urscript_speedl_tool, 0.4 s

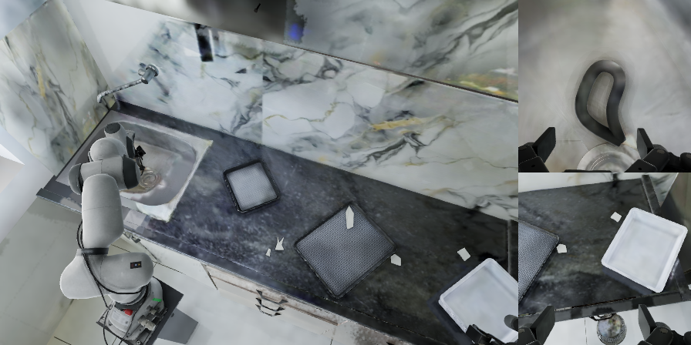R 595 935 57, 25 87 43, 88 -1 -48, 89. L -668 1476 921, -8 99 10, 80 0 60, 89. Camera 1534, 0 86 51, 100 0 0

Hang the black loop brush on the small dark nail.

speedl(in_tool([0.000, 0.000, 0.000, 0.00, 0.00, 0.00]), a=5) # right
rq_move(0) # right
speedl(in_tool([0.001, -0.001, 0.047, 0.00, 0.00, 0.00]), a=5) # left
rq_move(0) # left
